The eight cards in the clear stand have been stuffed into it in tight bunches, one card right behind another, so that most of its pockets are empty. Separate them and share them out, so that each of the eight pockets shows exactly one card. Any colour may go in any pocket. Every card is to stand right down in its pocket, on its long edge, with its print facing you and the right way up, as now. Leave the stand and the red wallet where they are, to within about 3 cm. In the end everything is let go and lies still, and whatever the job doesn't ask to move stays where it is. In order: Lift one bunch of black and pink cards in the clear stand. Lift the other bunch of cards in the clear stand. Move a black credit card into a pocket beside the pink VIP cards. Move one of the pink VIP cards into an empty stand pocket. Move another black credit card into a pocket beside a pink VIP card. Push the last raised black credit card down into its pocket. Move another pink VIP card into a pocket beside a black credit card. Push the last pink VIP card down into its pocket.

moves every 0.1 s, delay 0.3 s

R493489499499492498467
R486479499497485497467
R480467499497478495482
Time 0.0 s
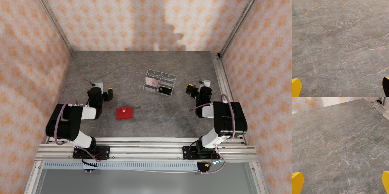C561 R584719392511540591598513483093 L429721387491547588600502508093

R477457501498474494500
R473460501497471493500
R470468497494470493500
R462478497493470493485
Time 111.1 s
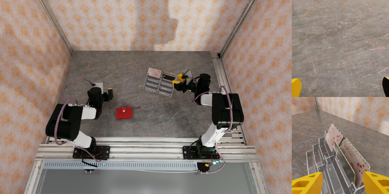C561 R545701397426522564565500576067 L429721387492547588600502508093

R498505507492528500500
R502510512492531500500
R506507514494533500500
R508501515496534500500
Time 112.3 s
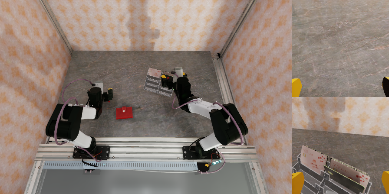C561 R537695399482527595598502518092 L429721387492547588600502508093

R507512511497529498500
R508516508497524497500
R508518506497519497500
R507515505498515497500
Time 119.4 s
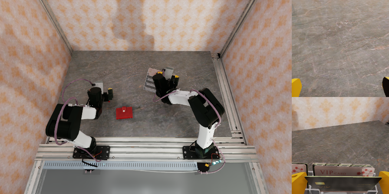C561 R537704406531531590595495469084 L429721387492547588600502508093

R502467499502500503500
R496474497500500504500
R490479495498500506500
R477483496495500507500
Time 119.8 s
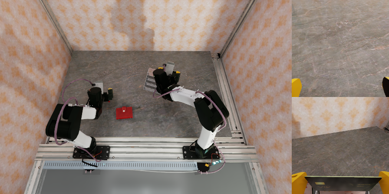C561 R537695406531531590595495469084 L429721387492547588600502508093

R466489496492500508500
R459503495491499508500
R460524492488500505500
R473533491488500502500
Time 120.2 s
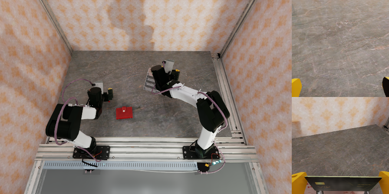C561 R532688406530537588595498468084 L429721387492547588600502508093

R475535491490501502500
R475532491492501504500
R471529493494501505500
R473531493495500505500
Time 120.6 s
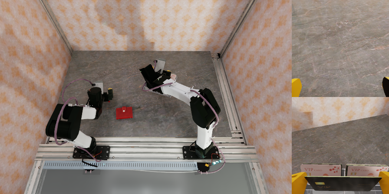C561 R522694404529546584595498469084 L429721387492547588600502508093

R478530494496500504500
R484527496497500504500
R486519499498500504500
R489516500500500504500
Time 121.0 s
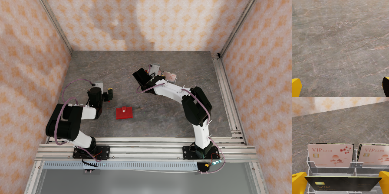C561 R515703402528552580595497469084 L429721387492547588600502508093

R491513501501500504500
R492513501501500503500
R492515501501499503500
R492516501
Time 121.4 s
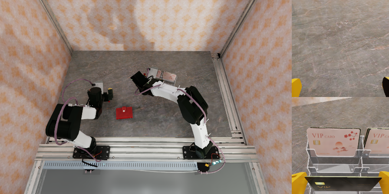C561 R513709400529555579595497468085 L429721387492547588600502508093

R493517501501499503500
R493518500
R493517500
R493514500
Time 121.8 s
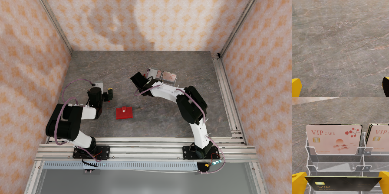C561 R513711400529555578595497468085 L429721387492547588600502508093

R493510501
R494509501
R494509501
R494509500
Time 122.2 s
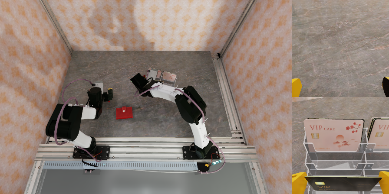C561 R512713400529555578595497467085 L429721387492547588600502508093

R495508500
R496505500
R498501501
hold
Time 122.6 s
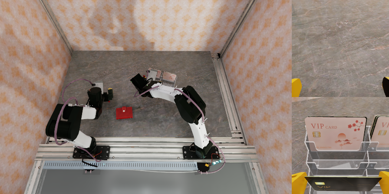C561 R512715400528555579595498468085 L429721387492547588600502508093

hold
hold
hold
R500503498
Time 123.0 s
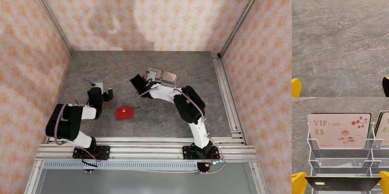C561 R511716400526555579595500468085 L429721387492547588600502508093

R499505498
R497507497
R497508497
R498509498
R499509499
R499509500
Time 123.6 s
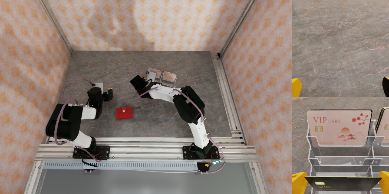C561 R510717400526555579595500468085 L429721387492547588600502508093

R500509499
R500508499
R499508499
R499506500
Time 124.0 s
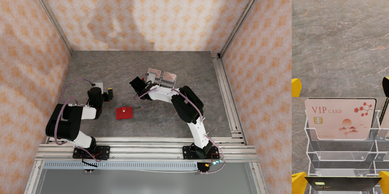C561 R510720399526556579595500469085 L429721387492547588600502508093

R499507500
R500507500
R500505500
R500503500
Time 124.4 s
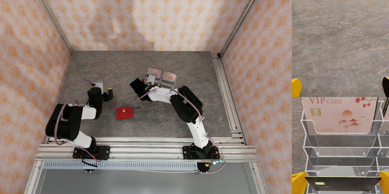C561 R510723399526556579595500469085 L429721387492547588600502508093

hold
hold
hold
hold
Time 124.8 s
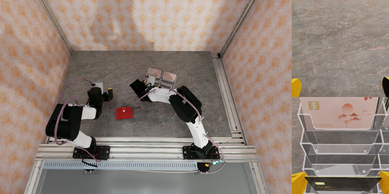C561 R510725399526556579595500469085 L429721387492547588600502508093

R500500500501501499514
R500500500501501499509
R501499500501501499506
R501497501
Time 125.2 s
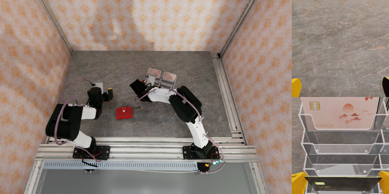C561 R509725399526556579595500469086 L429721387492547588600502508093

R502496501
R502496501
R501496501
R501497501
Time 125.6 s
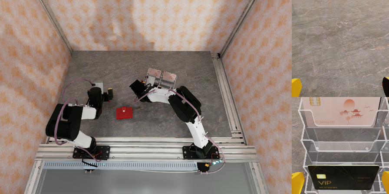C561 R509726398526556579595500469093 L429721387492547588600502508093

R499483496
R497470491
R504463488502495500500
R511455488504491501500
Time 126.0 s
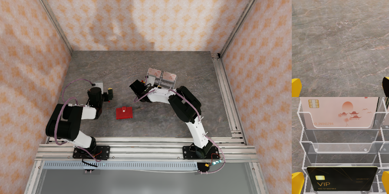C561 R510725399527555579595499468093 L429721387492547588600502508093

R527456489507485502500
R531461494509479502500
R521472501507481503500
R517473506508478504500
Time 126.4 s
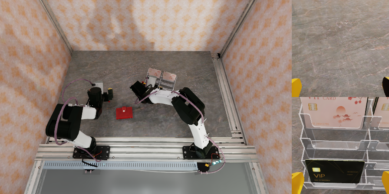C561 R512720394525554580596497472093 L429721387492547588600502508093

R514471505510474505500
R510474502508477505500
R512468504511475505500
R511465504512472506500
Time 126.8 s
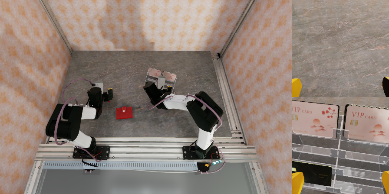C561 R525717391515551585599496485093 L429721387492547588600502508093

R508472500510475504500
R509468501512474505500
R506467500513469505500
R507472499513465505500
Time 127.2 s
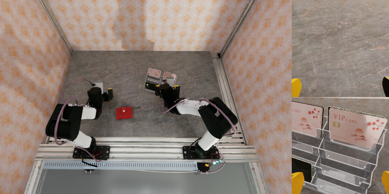C561 R535715390501549587600498500093 L429721387492547588600502508093

R505471503514464506500
R492472504515461506500
R487474502516459507500
R486476501516458506500
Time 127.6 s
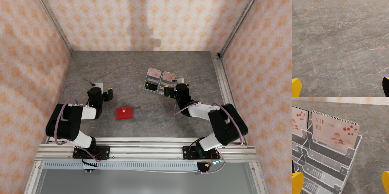C561 R545713391485545588599501516093 L429721387492547588600502508093

R487482498514458506500
R486481497514459505500
R486475499516460506500
R481471502517465505500
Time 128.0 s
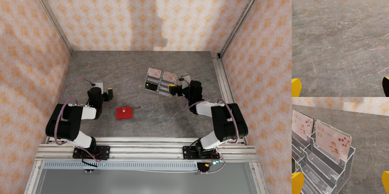C561 R550713394457539582590506544093 L429721387492547588600502508093

R478474501516471504500
R478477498514477502500
R481479498512482502500
R483480499511485501500
